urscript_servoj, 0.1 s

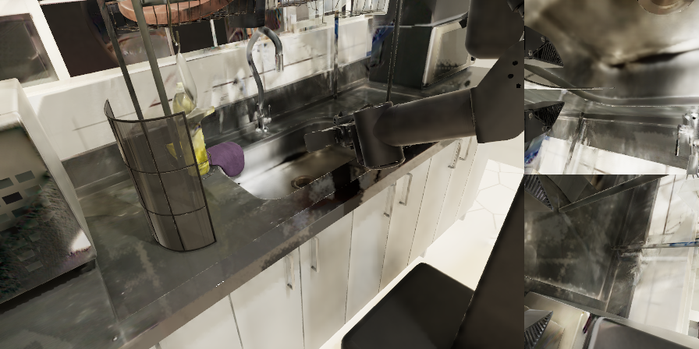R joints 34 -9 -60 -137 -4 39 75, 264 -452 278, 75 30 -60, 38 -93 1, 103. L joints 34 5 9 -105 93 41 2, 298 105 63, 72 -57 -40, 43 -9 90, 41. Camera -272 788 462, 71 -47 -53, -60 -80 -10
servoj([0.5986, -0.1504, -1.0395, -2.3912, -0.0653, 0.6879, 1.3030]) # right
rq_move(0) # right
servoj([0.5981, 0.0814, 0.1570, -1.8408, 1.6162, 0.7149, 0.0354]) # left
rq_move(154) # left

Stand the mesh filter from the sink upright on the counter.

servoj([0.5106, 0.1159, 0.0720, -1.7617, 1.6208, 0.6397, 0.0205]) # left
rq_move(180) # left
